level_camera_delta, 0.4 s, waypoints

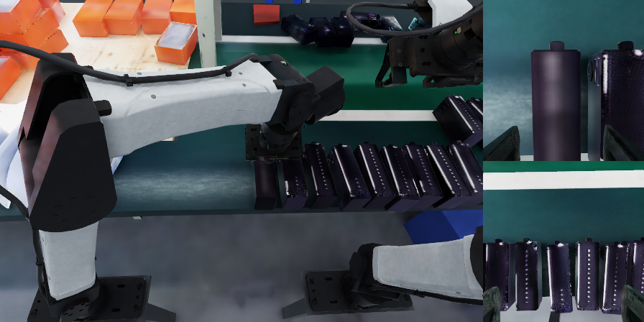R 285 260 351, -2 89 46, 100 1 3, 83. L 74 437 328, 2 93 36, 100 -3 3, 58. Camera 563, 3 82 57, 100 -3 0

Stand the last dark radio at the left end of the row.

R500500500500500500501 L455473493497501503498
